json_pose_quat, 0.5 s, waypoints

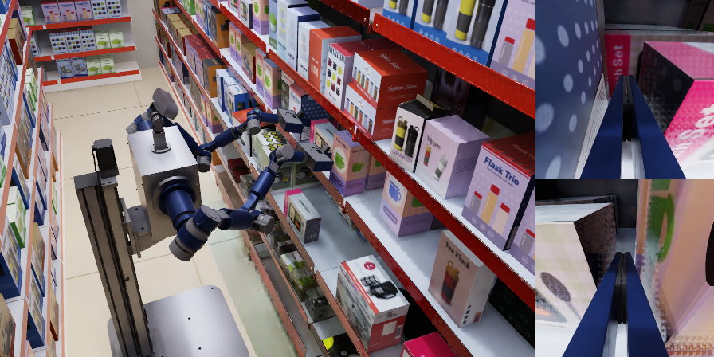R 771 12 426, 96 5 -26, 4 -100 -3, 0. L 802 287 435, 95 -15 -25, -15 -99 2, 0. Base. Camera -140 -1387 1442, 32 76 -56, 92 -39 0
{"right": {"position": [0.771, 0.012, 0.426], "rotation": [0.025, -0.794, -0.005, -0.608], "gripper": 0.000}, "left": {"position": [0.802, 0.287, 0.435], "rotation": [0.056, 0.790, -0.054, 0.608], "gripper": 0.000}, "base": [0.000, 0.000, 0.000]}

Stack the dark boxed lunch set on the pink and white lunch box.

{"right": {"position": [0.774, 0.027, 0.428], "rotation": [0.025, -0.792, -0.006, -0.609]}, "left": {"position": [0.799, 0.266, 0.434], "rotation": [0.057, 0.790, -0.055, 0.608]}}
